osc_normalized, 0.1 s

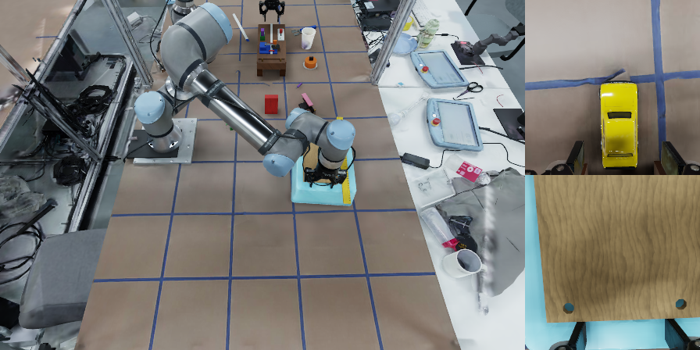R 646 -659 108, 0 0 -100, 100 -8 0, 71. L 493 426 80, 0 0 -100, 100 -7 0, 70. Camera 434 -1117 997, 0 49 -87, 100 -1 -1

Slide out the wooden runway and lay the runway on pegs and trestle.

[-0.001, -0.015, 0.000, 0.000, 0.000, 0.000, -0.60, 0.000, 0.000, 0.000, 0.000, 0.000, 0.000, -0.60]
